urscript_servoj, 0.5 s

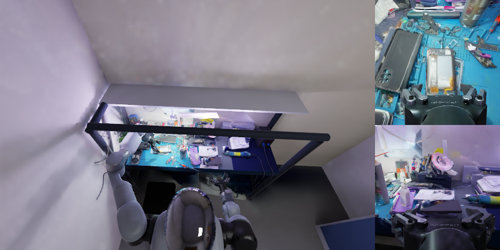R joints -106 73 31 127 12 -14 -1, 416 -219 109, 95 14 -29, 15 -99 0, 102. L joints -10 -52 67 -40 -32 5 70, 640 272 41, 7 -42 -91, -99 -16 0, 83. Camera -64 15 1239, 64 1 -77, 4 -100 2
servoj([-1.8480, 1.2778, 0.5407, 2.2212, 0.2167, -0.2505, -0.0152]) # right
rq_move(0) # right
servoj([-0.1726, -0.9076, 1.1651, -0.6968, -0.5504, 0.0956, 1.2150]) # left
rq_move(47) # left

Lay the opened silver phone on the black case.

servoj([-0.1498, -0.9068, 1.1656, -0.7096, -0.5476, 0.1029, 1.1755]) # left
